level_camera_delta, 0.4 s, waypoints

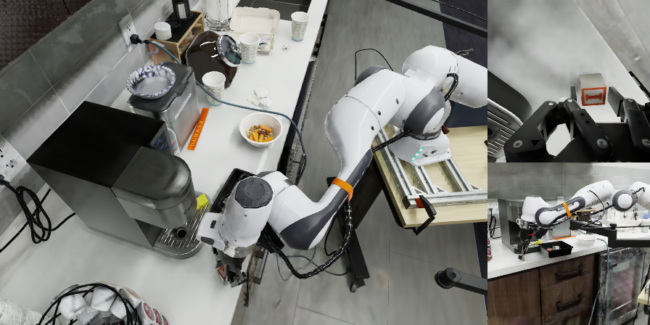R -53 808 247, -21 97 -12, 50 0 -87, 47. Camera 833, 0 80 60, 100 0 0

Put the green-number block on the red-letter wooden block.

R501496501501500500501
